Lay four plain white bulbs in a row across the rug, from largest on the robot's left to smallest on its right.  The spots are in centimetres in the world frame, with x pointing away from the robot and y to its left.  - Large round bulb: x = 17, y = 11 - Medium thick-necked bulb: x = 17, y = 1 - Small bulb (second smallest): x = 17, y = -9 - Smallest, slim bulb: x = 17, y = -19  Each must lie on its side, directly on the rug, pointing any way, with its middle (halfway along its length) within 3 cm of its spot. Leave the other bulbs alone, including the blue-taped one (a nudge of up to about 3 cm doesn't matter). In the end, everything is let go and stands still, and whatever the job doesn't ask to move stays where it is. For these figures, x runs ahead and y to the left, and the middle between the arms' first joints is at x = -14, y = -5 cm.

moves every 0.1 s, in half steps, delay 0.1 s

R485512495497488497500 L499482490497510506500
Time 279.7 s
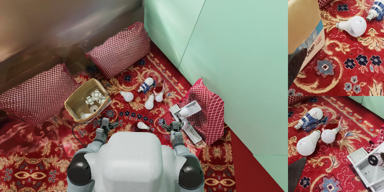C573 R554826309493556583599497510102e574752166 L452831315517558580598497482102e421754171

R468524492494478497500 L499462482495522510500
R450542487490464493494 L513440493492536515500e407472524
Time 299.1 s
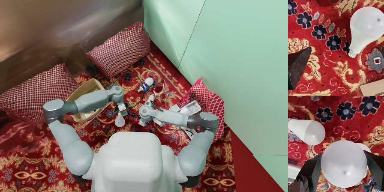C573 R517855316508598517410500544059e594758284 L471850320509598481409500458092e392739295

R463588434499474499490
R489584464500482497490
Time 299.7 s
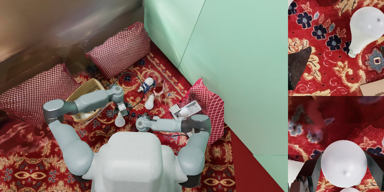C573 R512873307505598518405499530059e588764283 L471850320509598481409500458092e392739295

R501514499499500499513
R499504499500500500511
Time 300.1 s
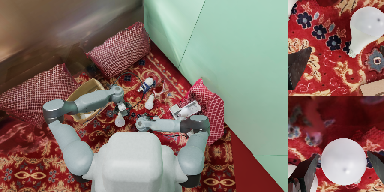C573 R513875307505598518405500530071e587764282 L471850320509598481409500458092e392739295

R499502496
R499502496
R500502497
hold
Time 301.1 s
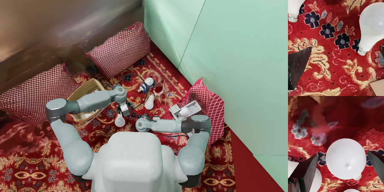C573 R513867304505598517404499530071e592761282 L479851325510599489406505467092e398741299

R550396492502500520500 L607522545530536494505
R567408492501500524500 L606524546530536494505
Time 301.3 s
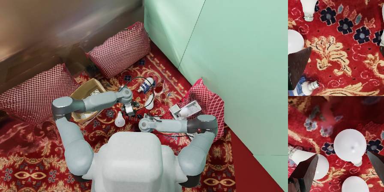C573 R518857303498598518405493529071e602755279 L491853330511599498403511480093e404743302

R598434499501500524500 L606524546530536494505
R597448505502500526500 L602524545530536494500
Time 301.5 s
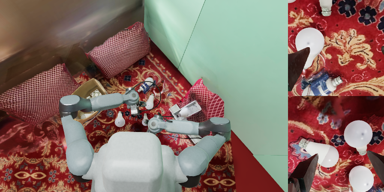C573 R527851303489598518406484529071e615746272 L503855335515599508401515494097e412745305

R590468506502502517500 L579520535526528495500e554524508
R566478507501502513500 L557516529519520496500e540522501
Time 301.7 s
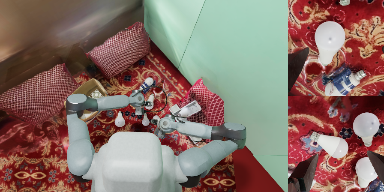C573 R538848303483597519407478530071e624737264 L512857339518597516402517507097e417747306

R528488504501500507500 L528512512507510499500
R512494508 L508504506
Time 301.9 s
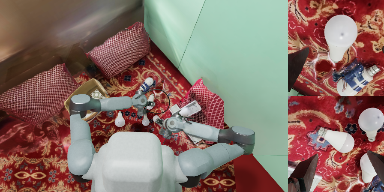C573 R543847303481596518408476530071e628733261 L516858340520596518402518511097e420748307

R496496507 L497504503
R497496506
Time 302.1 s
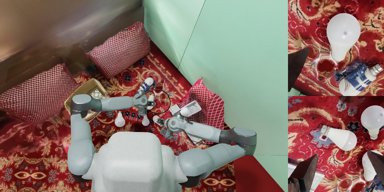C573 R542847303481596519408476530071e628733260 L516858341519596518402518511097e420748307

R497496506
R497496506
R497496506
R497496506
R498498504
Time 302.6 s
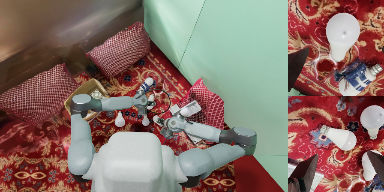C573 R542847303480596519408475530071e628733260 L515858341519596518402517512097e421748307

hold
hold
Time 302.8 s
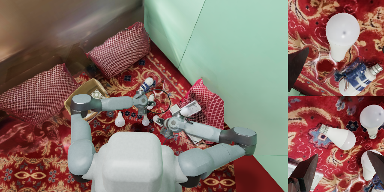C573 R542847304480596519408475530071e628733260 L515858341519596518402517512097e421749307

hold
L503518497
L507536496
L508564500
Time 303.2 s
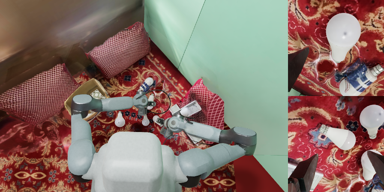C573 R542847304480596519408475530071e628733260 L516861340520596518402517512097e422750306

L511580509
L505574512
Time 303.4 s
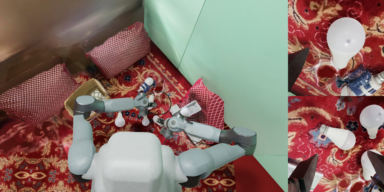C573 R542847304480596519408475530071e628733260 L519869341520596518402518513097e426753305

L501558510
L500540511e520526484
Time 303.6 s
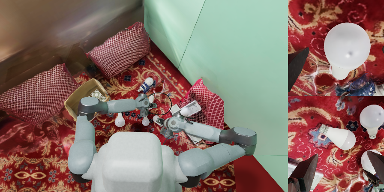C573 R542847304480596519408475530071e628733260 L519875342520596518402518512097e429756304

L501532510e516524485
L503518506500496500460
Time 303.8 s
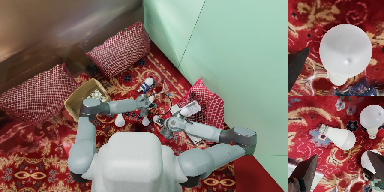C573 R542847304480596519408475530071e628733260 L519878342519597518402517512097e431758303

L501504504501498499460
L500498503501500499469
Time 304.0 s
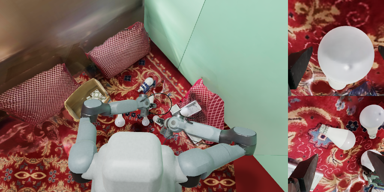C573 R542847304480596519408475530071e628733260 L519879342519597518402517512079e432759302

L500498503500500500488
L501498501500498500489
